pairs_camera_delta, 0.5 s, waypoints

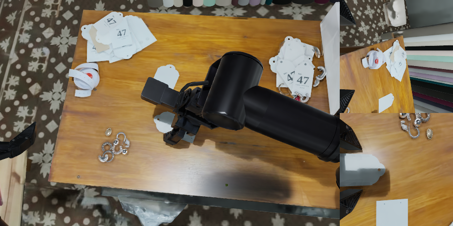R 8 29 901, -26 17 95, 37 -89 26, 70. L -342 1 776, 42 -54 73, 89 39 -22, 103. Camera 879, -7 -31 -95

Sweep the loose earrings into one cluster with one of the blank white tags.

R: position x=+2 y=-6 z=-26 rotation rx=-0.1 ry=+0.0 rz=-0.1 grip=+23
